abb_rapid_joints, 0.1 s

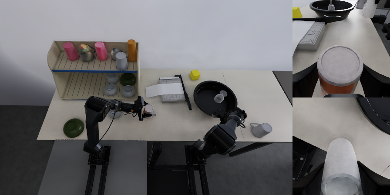R joints -47 76 -41 1 61 -79, 129 -453 127, 0 1 -100, 48 -88 -1, 59. L joints -22 113 -43 73 -53 -24, 277 -11 90, 11 -88 -47, -99 -11 -2, 69. Camera -181 33 1017, 52 -2 -86, -1 -100 2
T_ROB_R: MoveAbsJ [-47.2,75.8,-41.0,1.4,60.5,-79.5], vmax, fine, tool0;
T_ROB_R: g_MoveTo 58.9;
T_ROB_L: MoveAbsJ [-21.7,113.4,-43.2,73.0,-53.3,-23.6], vmax, fine, tool0;
T_ROB_L: g_MoveTo 69.2;

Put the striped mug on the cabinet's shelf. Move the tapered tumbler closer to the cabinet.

T_ROB_R: MoveAbsJ [-47.3,75.5,-41.7,1.2,61.6,-79.0], vmax, fine, tool0;
T_ROB_R: g_MoveTo 18.2;
T_ROB_L: MoveAbsJ [-21.6,112.8,-43.3,73.7,-55.1,-25.0], vmax, fine, tool0;
T_ROB_L: g_MoveTo 27.7;
